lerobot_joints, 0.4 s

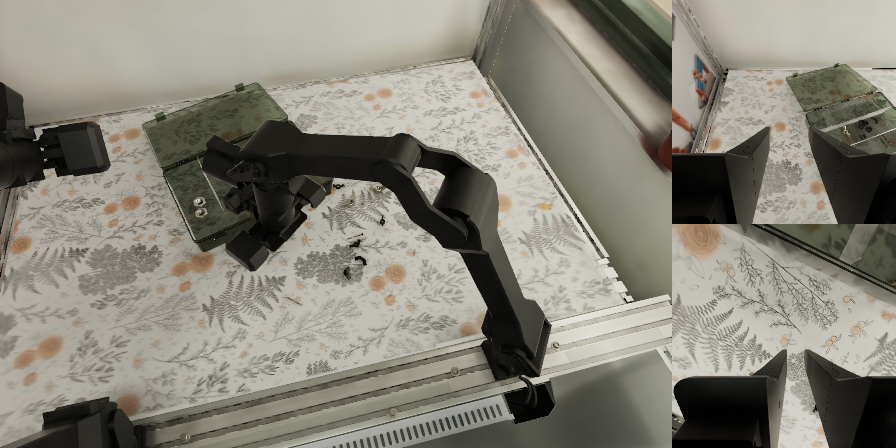R joints 50 123 100 -64 0 10, 273 19 64, 4 4 -100, 64 -77 -1, 16. L joints -1 71 74 -46 0 0, 352 300 282, 74 -1 -67, -2 -100 -1, 35. Camera -119 7 716, 52 -12 -84, -23 -97 0
{"right_j1.pos": 50.0, "right_j2.pos": 122.6, "right_j3.pos": 100.1, "right_j4.pos": -64.3, "right_j5.pos": 0.2, "right_j6.pos": 10.5, "right_grip.pos": 18, "left_j1.pos": -1.3, "left_j2.pos": 70.7, "left_j3.pos": 74.3, "left_j4.pos": -45.5, "left_j5.pos": -0.5, "left_j6.pos": 0.5, "left_grip.pos": 41}

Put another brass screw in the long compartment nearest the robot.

{"right_j1.pos": 60.7, "right_j2.pos": 116.2, "right_j3.pos": 84.9, "right_j4.pos": -59.5, "right_j5.pos": 0.1, "right_j6.pos": 11.2, "right_grip.pos": 19, "left_j1.pos": -1.3, "left_j2.pos": 70.7, "left_j3.pos": 74.3, "left_j4.pos": -45.5, "left_j5.pos": -0.5, "left_j6.pos": 0.5, "left_grip.pos": 41}
